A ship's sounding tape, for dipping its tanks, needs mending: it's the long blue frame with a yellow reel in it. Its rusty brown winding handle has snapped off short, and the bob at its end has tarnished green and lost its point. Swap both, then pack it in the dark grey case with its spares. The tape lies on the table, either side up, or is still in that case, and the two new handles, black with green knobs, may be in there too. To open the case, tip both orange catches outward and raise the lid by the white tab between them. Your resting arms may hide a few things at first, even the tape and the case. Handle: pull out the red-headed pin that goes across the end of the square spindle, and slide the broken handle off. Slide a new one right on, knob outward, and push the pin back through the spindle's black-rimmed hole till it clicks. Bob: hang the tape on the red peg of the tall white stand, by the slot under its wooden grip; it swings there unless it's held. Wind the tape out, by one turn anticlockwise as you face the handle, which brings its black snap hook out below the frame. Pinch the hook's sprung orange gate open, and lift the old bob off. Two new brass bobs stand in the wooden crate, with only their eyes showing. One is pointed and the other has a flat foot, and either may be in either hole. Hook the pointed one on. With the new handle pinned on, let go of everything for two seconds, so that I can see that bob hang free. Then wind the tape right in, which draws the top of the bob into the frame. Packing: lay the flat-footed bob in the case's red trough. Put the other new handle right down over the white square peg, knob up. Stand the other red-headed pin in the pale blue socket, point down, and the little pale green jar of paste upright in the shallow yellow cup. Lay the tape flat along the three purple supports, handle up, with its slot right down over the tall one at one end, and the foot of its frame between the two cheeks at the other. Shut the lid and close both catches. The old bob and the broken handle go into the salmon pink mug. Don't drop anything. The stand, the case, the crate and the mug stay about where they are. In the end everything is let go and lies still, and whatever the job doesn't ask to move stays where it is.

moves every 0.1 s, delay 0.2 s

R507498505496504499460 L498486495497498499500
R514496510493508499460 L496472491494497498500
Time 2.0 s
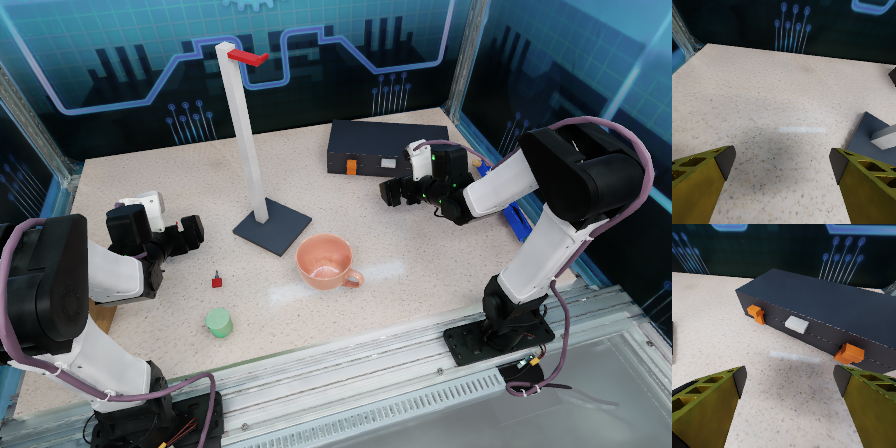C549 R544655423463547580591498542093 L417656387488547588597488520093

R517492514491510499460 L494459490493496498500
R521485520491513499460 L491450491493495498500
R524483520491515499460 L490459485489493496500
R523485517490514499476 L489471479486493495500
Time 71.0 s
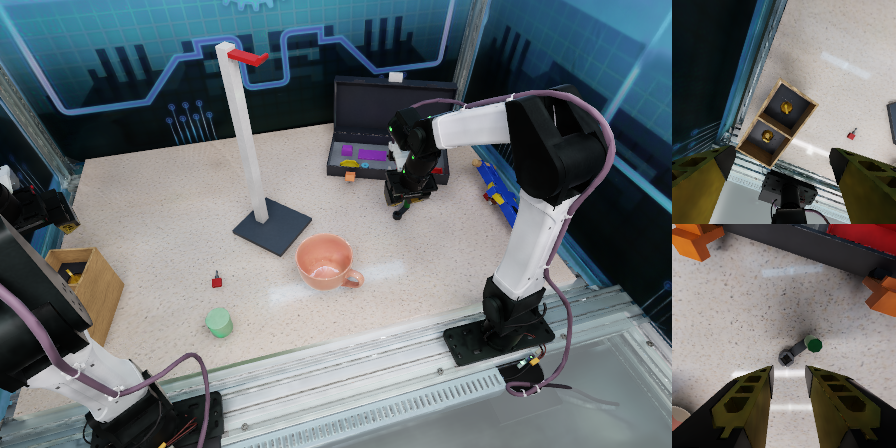C549 R543664412491597524598505518034 L386622347485597520580500560093

R500498502502531499500
R500497503502531498500
R500499503501531498500
R501504500500531497500
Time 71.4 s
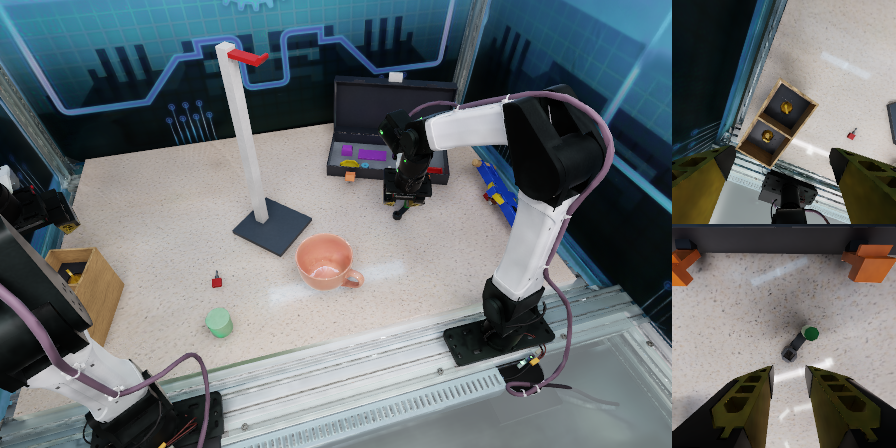C549 R543663410498597526599505491034 L386622347485597520580500560093

R502506498499531497500
R503506497499531496500
R503505498499530496500
R503505497499530496500
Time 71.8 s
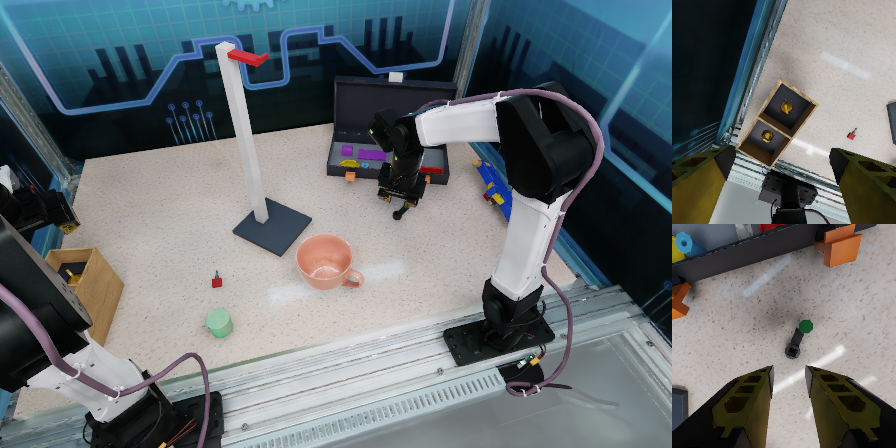C549 R541662410505597524593504464034 L386622347485597520580500560093

R503505496499530496500
R504506497499522496500
R505506498500514495500
R506506499500508495500
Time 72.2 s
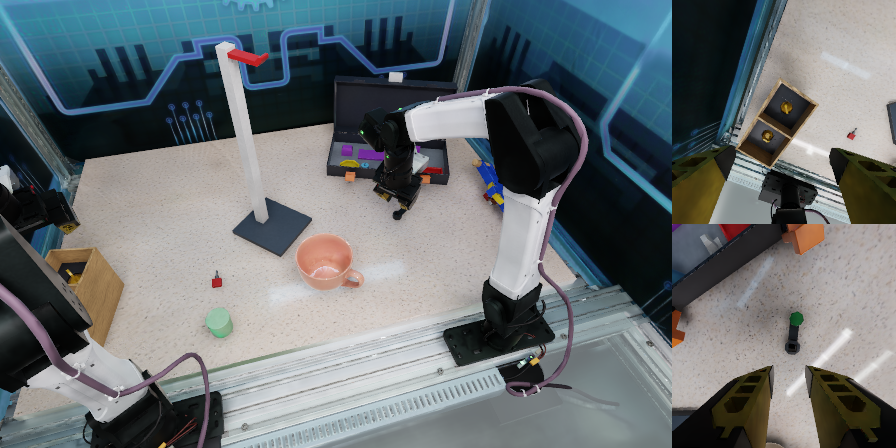C549 R540662409511597520581503441034 L386622347485597520580500560093

R505506500501505495500
R504506501501503496500
R503506501501502496500
R503505501501501496500
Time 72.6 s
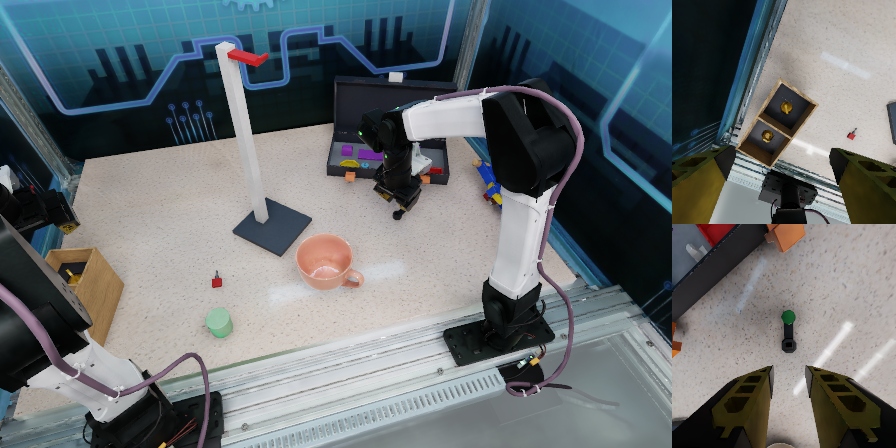C549 R541662409513597518575502434034 L386622347485597520580500560093

R502503501
R501501501
hold
hold
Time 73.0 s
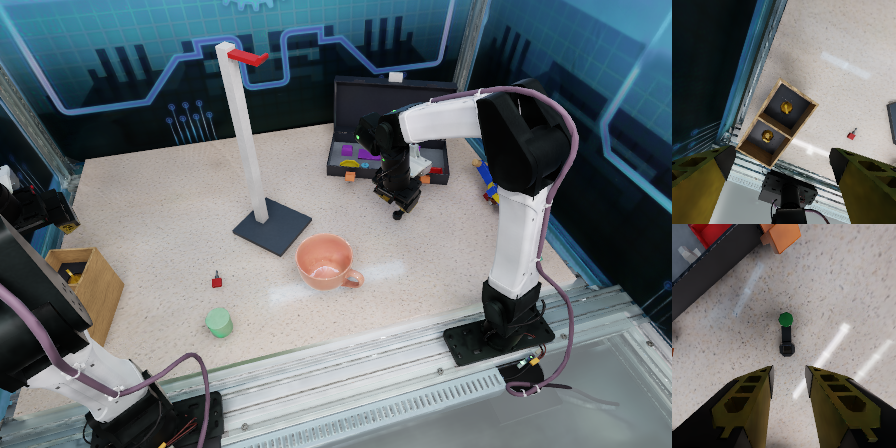C549 R542663409517597519574500433034 L386622347485597520580500560093

hold
hold
R501509502499499501508
R502515504499498501508
R502515504499498501505
